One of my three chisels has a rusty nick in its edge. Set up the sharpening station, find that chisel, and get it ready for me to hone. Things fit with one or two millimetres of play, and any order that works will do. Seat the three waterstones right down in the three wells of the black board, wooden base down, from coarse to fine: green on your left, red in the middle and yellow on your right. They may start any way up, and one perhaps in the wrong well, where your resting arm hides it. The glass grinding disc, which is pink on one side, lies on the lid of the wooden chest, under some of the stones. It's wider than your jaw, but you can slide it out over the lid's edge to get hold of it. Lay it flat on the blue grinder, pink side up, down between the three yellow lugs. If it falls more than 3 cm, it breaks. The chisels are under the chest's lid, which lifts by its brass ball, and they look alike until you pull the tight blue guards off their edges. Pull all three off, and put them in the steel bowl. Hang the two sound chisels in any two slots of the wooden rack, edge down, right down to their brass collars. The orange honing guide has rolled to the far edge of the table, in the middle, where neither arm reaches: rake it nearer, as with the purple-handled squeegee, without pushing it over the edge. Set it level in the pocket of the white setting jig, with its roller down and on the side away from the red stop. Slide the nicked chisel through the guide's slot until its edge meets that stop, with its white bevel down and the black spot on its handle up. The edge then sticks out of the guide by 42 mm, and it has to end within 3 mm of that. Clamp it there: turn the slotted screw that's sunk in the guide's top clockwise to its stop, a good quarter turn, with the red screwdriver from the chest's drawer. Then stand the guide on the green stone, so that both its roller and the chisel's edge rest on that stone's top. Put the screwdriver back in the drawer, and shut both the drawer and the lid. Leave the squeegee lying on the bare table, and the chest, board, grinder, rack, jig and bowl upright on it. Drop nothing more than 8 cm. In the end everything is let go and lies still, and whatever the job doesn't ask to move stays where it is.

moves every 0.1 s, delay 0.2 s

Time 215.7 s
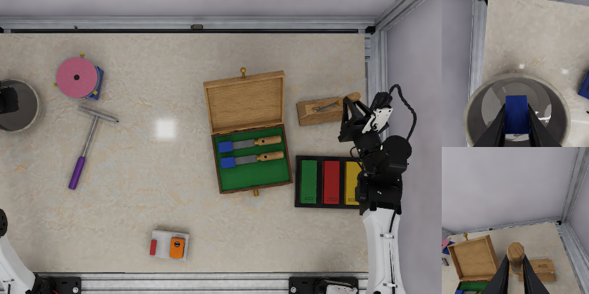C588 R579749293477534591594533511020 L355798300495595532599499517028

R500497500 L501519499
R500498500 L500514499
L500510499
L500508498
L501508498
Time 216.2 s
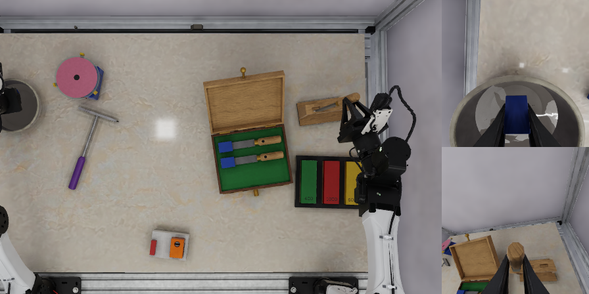C588 R579748293477534591593534511020 L355802300495595531599499517028

L501508497
L501508497
L501508497
L500506498
L500503499
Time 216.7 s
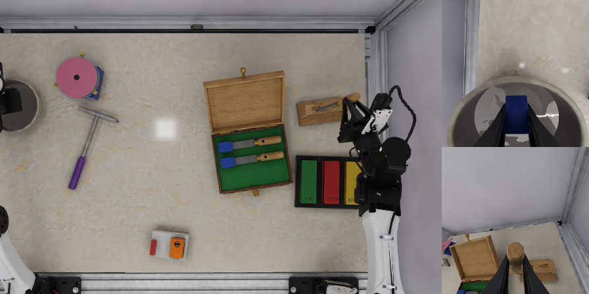C588 R579748293477534591593534511020 L355803300495595530599499517028

hold
hold
hold
hold
hold
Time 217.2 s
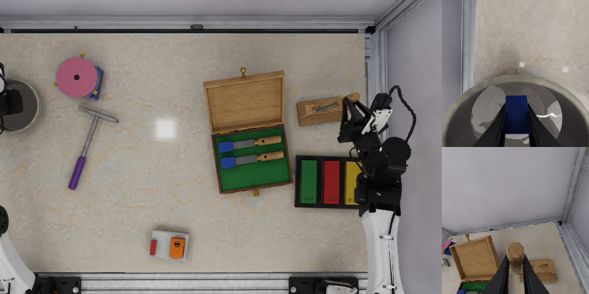C588 R579748293477533591593534511020 L355804300496595530599499517028

R499498501502500500490
R498497501504501500490
R498499501503501500490
R498500501
R499499502
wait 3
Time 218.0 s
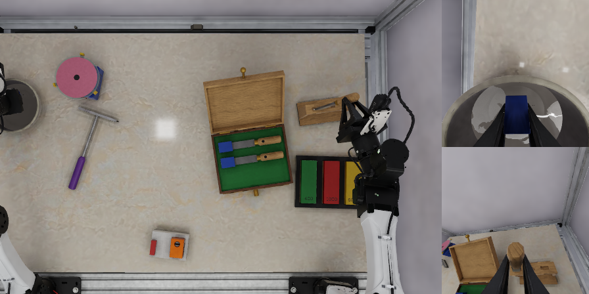C588 R579748293478531592594533512020 L355804300495595530599499517028

hold
hold
hold
hold
hold
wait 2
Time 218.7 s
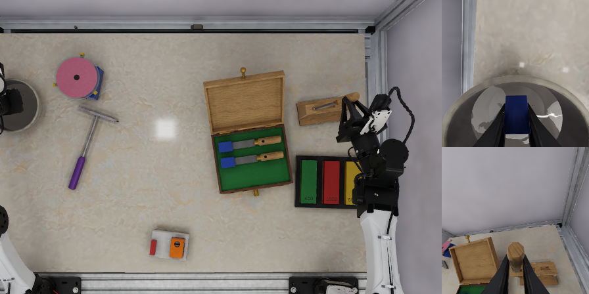C588 R579748293478531593594533511020 L355804300495595530599499517028

hold
L500499500500500500515
L500499500500500500515
L500499500500500500514
hold
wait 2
